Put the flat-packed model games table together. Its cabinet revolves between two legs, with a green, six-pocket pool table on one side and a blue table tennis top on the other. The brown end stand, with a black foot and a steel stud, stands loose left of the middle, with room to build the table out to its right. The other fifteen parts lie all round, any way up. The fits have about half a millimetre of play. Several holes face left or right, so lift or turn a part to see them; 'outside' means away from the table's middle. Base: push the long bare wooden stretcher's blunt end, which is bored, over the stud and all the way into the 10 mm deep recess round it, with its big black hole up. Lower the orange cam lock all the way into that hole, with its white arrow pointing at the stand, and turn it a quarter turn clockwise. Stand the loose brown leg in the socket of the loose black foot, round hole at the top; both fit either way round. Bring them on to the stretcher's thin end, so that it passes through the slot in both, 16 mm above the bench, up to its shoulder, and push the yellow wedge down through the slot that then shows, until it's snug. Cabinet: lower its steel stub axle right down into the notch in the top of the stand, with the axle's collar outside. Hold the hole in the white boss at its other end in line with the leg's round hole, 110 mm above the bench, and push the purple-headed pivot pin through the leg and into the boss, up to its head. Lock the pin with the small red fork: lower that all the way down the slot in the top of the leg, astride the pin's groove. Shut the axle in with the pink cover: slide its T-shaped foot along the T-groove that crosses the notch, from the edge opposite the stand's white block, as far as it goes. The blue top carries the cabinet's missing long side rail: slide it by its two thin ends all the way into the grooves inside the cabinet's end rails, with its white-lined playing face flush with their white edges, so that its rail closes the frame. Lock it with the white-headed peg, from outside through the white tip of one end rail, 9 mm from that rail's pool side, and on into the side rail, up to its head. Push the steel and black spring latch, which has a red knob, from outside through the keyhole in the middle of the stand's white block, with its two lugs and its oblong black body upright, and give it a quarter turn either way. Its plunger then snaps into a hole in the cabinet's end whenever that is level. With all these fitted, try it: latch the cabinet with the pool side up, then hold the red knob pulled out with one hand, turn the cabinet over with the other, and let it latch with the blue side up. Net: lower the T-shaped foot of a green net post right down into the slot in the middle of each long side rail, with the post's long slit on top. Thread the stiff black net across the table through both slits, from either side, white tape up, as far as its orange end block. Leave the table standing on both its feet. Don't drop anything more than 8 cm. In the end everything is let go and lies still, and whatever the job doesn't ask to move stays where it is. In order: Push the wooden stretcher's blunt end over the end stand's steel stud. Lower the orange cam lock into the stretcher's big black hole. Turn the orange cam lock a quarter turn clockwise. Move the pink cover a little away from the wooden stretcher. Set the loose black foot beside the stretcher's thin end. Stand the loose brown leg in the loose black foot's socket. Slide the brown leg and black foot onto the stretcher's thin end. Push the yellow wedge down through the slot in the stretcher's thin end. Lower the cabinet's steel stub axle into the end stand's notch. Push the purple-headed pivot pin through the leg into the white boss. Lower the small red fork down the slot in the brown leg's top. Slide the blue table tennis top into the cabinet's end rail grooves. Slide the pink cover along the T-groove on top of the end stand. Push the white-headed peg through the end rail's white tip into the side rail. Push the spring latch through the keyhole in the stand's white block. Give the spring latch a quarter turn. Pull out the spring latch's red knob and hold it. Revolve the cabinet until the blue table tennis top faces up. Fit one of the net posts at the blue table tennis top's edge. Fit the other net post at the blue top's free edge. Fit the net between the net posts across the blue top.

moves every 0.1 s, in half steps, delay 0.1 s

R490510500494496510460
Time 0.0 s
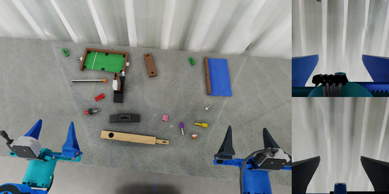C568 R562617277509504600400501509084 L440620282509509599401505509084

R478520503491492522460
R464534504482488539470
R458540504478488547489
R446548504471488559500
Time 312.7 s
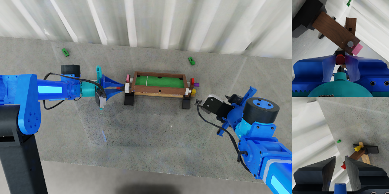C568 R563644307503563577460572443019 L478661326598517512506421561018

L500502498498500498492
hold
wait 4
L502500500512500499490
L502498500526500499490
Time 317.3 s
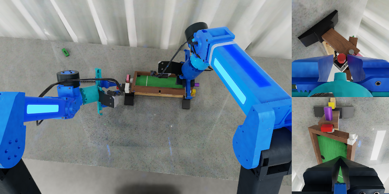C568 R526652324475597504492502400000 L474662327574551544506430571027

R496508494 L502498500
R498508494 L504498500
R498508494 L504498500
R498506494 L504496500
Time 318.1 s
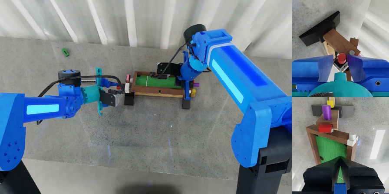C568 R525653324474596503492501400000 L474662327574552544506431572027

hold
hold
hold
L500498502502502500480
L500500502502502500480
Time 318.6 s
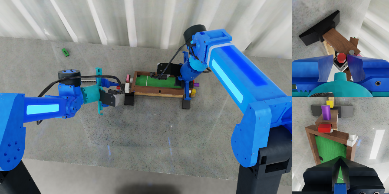C568 R525653324474596503492501400000 L474662327574551544506430572021

L500500500500500500491
L500502498500500498493
L500502500500500498493
L500502500500500500493
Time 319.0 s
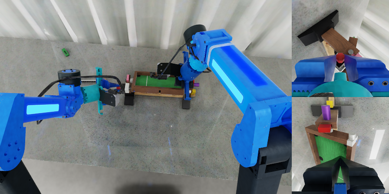C568 R525653324474596503492501400000 L474662327574551544506430571015

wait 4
L494502500
L488500501
L486500501
L484502501
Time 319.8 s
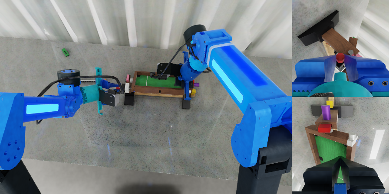C568 R525653324474596503492501400000 L474662327574551544506430571015

L490500498
L494500498
hold
hold
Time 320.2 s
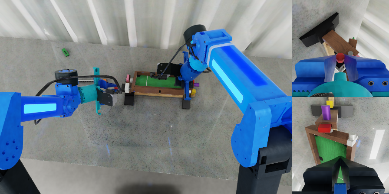C568 R525653324474596503492501400000 L472662327574551544506430571015

R500506496
R500514492
R498516490502500498500
R496510494504500496500
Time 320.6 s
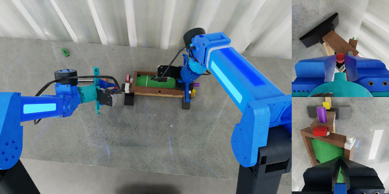C568 R525657322474597501492499400000 L472662327574551544506429571015

hold
R500500502504502496500
R504502502502502494500
R502506500502502492500
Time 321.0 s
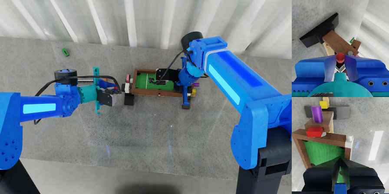C568 R525658321475597502492500400000 L472662327574551544506430571015

R502510498502502492500
R502508500
hold
R502498504
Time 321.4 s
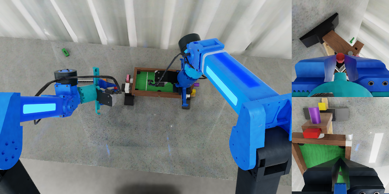C568 R525659320478598502492500400000 L472662327574551544506430571015

R502498504
hold
hold
hold
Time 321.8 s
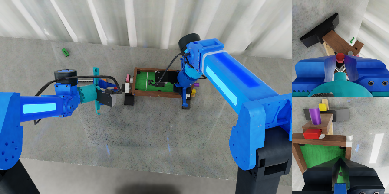C568 R525659321479598502492500400000 L472662327574551544506430571015

hold
L502500500500500500514
L500500500500500500511
L500500502500500500507
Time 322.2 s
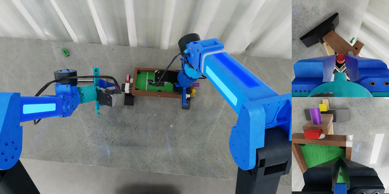C568 R525659321479598502492501400000 L472662327574551543506430571021

hold
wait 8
R500502500
R500504498
R500506498
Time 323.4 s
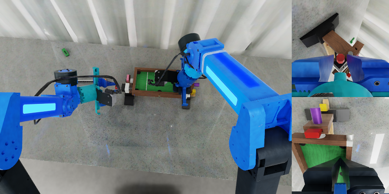C568 R525659321479598503492501400000 L472662327574551544506430571025

R500508498500500498500
R500508498
R500508496498500496500
R502510496
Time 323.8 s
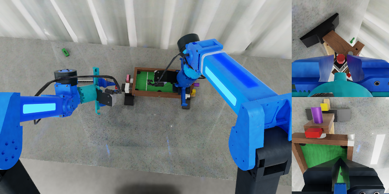C568 R525660321480598503492502400000 L472662327574551544506430571025

R502512496
R502510496
R502508496
R502508496
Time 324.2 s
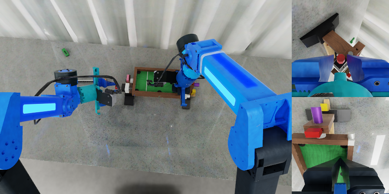C568 R525660321481598503492502400000 L472662327574551544506430571025

R502508496
R502508496
R502506496
hold
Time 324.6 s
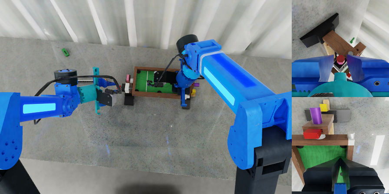C568 R525661321481598503492501400000 L472662327574551544506430571025

hold
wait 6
R504480500 L512500499
R506460500 L522500499500502498500
R503448488506508504500 L518500499
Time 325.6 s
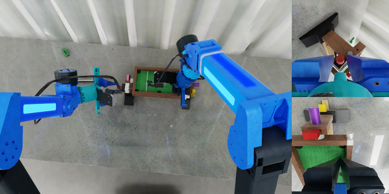C568 R525660320481598501492500400000 L473662327575550544506429571025

R501442480514518509500 L506502498
R488458462527540521500
R478478453535558530500
R472484459542568536500
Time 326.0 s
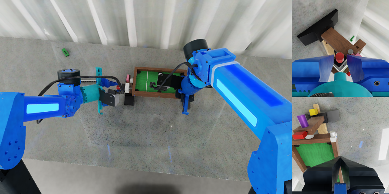C568 R526654309476596516470508405000 L474662327575550543507429570025

R467484473546568538500
R469486487548570538500
R476490499548572538500
R479496515548574538500
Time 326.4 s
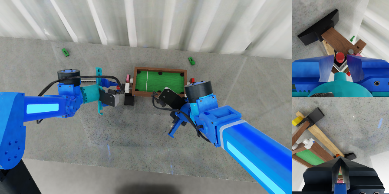C568 R522656301472585545436518426000 L474662327575550543506430571025

R479498525548574538500
R482502541550574538500
R486508547550574540500
R488510553550572540500
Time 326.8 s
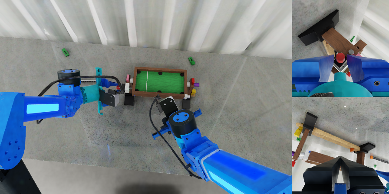C568 R518663303487563576406516471000 L474662327575550543506430571025

R488508555548570540500
R495506560537552530500
R499504562527536523500
R505502558517518513500
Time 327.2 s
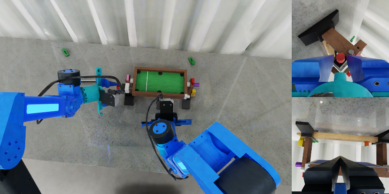C568 R516669312505546589400503504000 L474662327575550543506430571025

R506504552510508506500
R503496534508504504500
R497492516
R496488506
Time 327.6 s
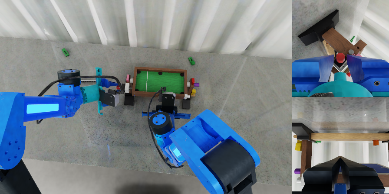C568 R517671318508544590400500509000 L474662327575550543506430571025

R496488504
R496488504
R496488504
R498490504
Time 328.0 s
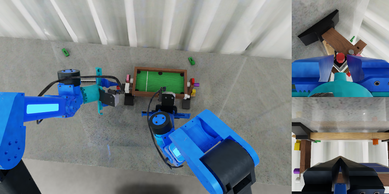C568 R517670319508543590400500509000 L474662327575550543506430571025

R500492504
R500494502
R500496502
R500496502
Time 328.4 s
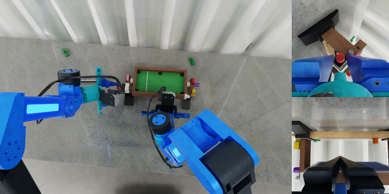C568 R517670319508542590400500509000 L474662327575550543506430571025

hold
hold
hold
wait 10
L500500500500500500482
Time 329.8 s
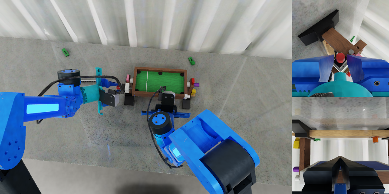C568 R517669319508542591400499509000 L474662327575550543506430571025

L500500500500500500482
L500500500500500500491
L500500500500500500492
L500500500500500500493
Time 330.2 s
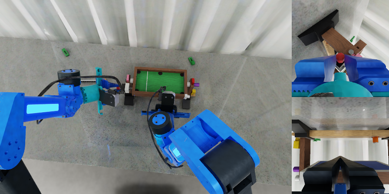C568 R517669319508542591400499509000 L474662327575550543506430571015

L500500500500500500493
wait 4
L494500500
L490500502
L486500501
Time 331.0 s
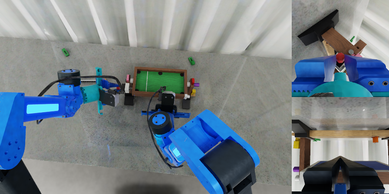C568 R517669319508542591400499509000 L474662327575550543506430571015

L484500501
L488500501
L494500500
hold
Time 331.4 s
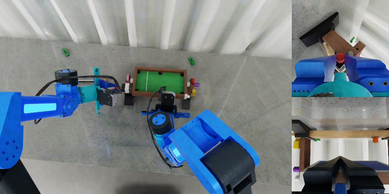C568 R517669319508542591400499509000 L472662327575550543506430571015

hold
R500492500
R500486498
R500478494494500500500
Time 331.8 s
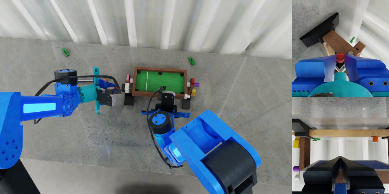C568 R517668319508542591400499509000 L472662327575550543506430571015

R502478490490500498500
R500476490488500501500
R500478490486498501500
R498478494486498501500
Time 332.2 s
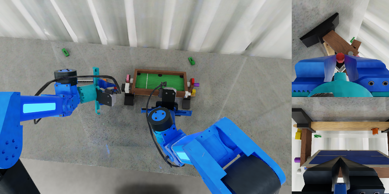C568 R517663318508545589400500509000 L472662327575550543506430571015

R498478498488498503500
R498478502488500503500
R498478506486500503500
R498480508486498503500
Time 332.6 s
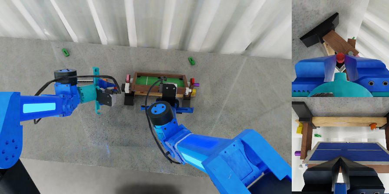C568 R517657318508552585400501509000 L472662327575550543506430571015

R498482508488498503500
R498484510488500503500
R499484512488500503500
R499484516488500503500
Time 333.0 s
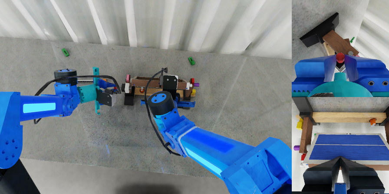C568 R517653321508558581400501509000 L472662327575550543506430571015

R499486516488498503500
R499488518488498503500
R499488520488498503500
R497490522488500503500
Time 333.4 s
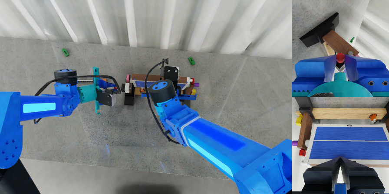C568 R517649325507564577400501508000 L472662327575550543506430571015

R497496522488500503500
R499502522486498501500
R501504522486498503500
R499506522486498503500
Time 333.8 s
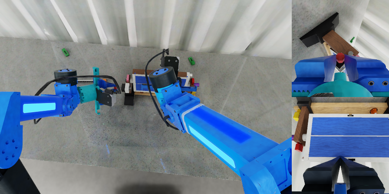C568 R518648330506569572400500509000 L472662327575550543506430571015

R499508522488498501500
R499512522488498501500
R499514522488498501500
R499518522486498501500
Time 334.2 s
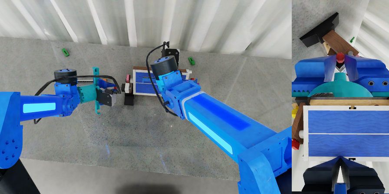C568 R518648334506573568400501508000 L472662327575550543506430571015

R499518522486500501500
R499520518486500503500
R499520514488498503500
R499520512488498503500
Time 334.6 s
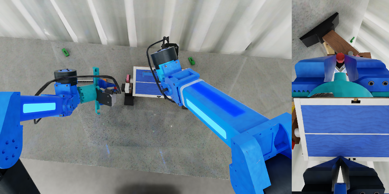C568 R518650338506578563400501509000 L472662327575550543506430571015

R496520510490498500500
R496520508490500500500
R496520508490500502500
R496520508490498502500
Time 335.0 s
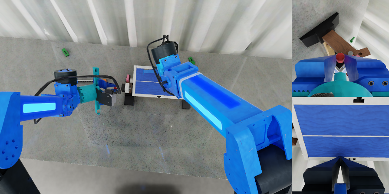C568 R518653340506581559400501508000 L472662327575550543506430571015

R498520506490500502500
R498514502494500502500
R498510500
R496508500
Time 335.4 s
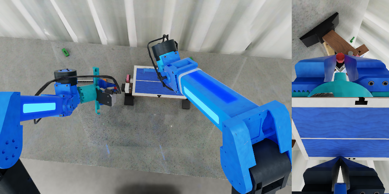C568 R518655341506583555400501508000 L472662327575550543506430571015

R496508500
R498508500
R498508500
R498506500
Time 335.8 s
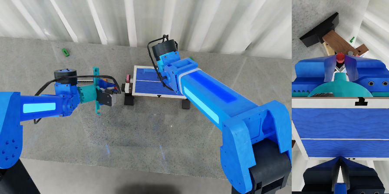C568 R518655341505583555400501508000 L472662327575550543506430571015

hold
hold
hold
L500500500500500500514
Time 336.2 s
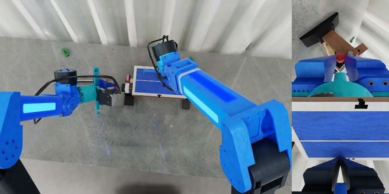C568 R518656341505584555400500508000 L472662327575550543506430571015

L500500500500500500511
L500502500500498502507
hold
hold
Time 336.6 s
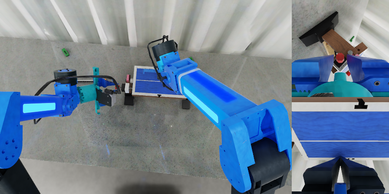C568 R518656341505584555400500508000 L472662327576550543506430571025

hold
hold
hold
hold
